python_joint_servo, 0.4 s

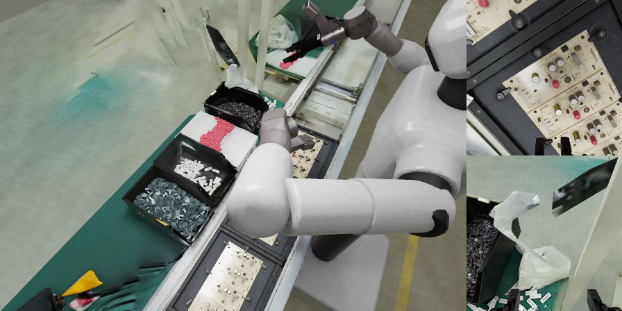R joints -7 58 22 -122 67 62 -3, 468 -334 236, 77 24 -59, 28 -96 -3, 70. L joints -109 36 126 -118 -28 38 -56, 303 132 65, -6 2 -100, -86 51 6, 16. Camera 180 570 829, 30 -51 -81, -86 -51 0
right.servo_j([-0.120, 1.008, 0.376, -2.136, 1.167, 1.079, -0.044])
right.gripper.move(0.070)
left.servo_j([-1.902, 0.636, 2.203, -2.058, -0.482, 0.658, -0.976])
left.gripper.move(0.016)

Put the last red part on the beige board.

left.servo_j([-1.936, 0.444, 2.183, -1.848, -0.429, 0.432, -1.133])
left.gripper.move(0.015)
